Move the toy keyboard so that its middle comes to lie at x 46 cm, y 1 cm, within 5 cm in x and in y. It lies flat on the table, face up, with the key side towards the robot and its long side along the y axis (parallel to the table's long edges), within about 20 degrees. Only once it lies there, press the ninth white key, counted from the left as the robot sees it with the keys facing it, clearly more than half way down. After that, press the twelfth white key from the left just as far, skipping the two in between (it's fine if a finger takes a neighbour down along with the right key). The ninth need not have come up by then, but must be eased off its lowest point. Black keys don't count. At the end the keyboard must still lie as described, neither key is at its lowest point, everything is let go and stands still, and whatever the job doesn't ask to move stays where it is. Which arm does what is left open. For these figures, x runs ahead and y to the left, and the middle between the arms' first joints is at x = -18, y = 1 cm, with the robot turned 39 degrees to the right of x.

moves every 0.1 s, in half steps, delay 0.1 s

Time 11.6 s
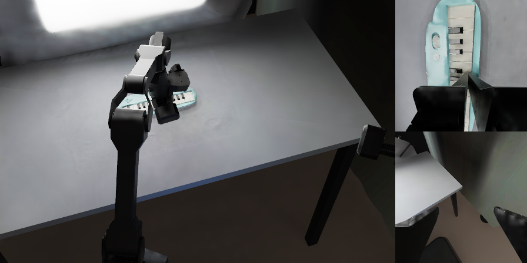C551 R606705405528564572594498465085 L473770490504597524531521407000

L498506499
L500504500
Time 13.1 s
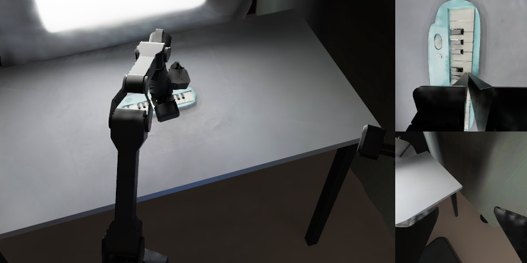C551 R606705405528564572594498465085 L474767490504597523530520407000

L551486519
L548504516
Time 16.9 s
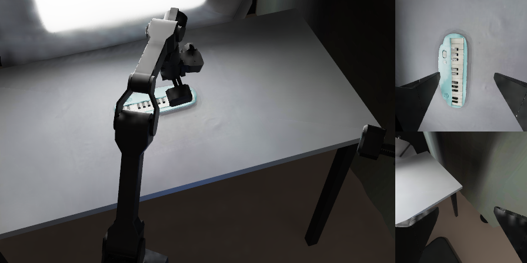C551 R606705405528564572594498465085 L482747485503597523530521407086

hold
hold
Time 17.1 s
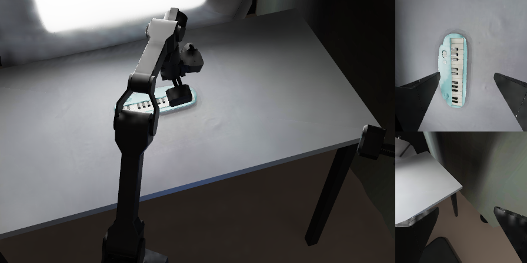C551 R606705405528564572594498465085 L482747485503597523530521407086

hold
hold
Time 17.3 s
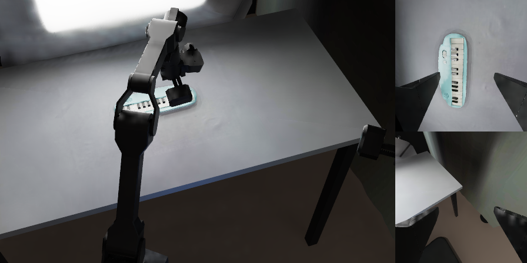C551 R606705405528564572594498465085 L482747485503597523530521407086

done
